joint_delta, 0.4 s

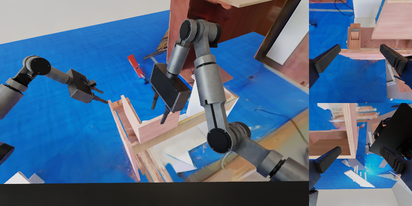R joints 166 -125 -70 -51 -15 126 84, 484 -14 825, -12 23 -97, -90 -44 0, 71. L joints -132 -69 124 -85 -57 79 29, 659 258 739, 27 -51 -82, -88 -47 0, 71. Torso joints 429. Base. Camera 143 1 1281, 66 0 -75, -1 -100 0

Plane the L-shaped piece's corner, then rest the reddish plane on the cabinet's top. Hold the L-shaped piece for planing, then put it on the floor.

R500500500500500500500499 L500500500500500500500499 B518490505
